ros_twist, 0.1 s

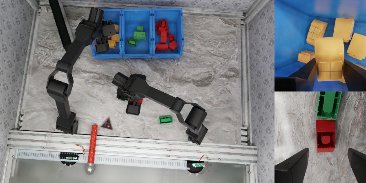R 157 -9 76, 0 0 -100, 99 -12 0, 49. L 469 172 109, 45 -14 -88, -88 -22 -41, 28. Camera -53 -26 1223, 20 1 -98, 6 -100 0

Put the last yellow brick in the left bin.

right_twist: {linear: {x: 0.001, y: -0.002, z: -0.125}, angular: {x: -0.05, y: 0.00, z: 0.03}}
right_gripper: {position: 0.049}
left_twist: {linear: {x: 0.052, y: 0.002, z: -0.061}, angular: {x: 0.00, y: 0.00, z: 0.05}}
left_gripper: {position: 0.000}
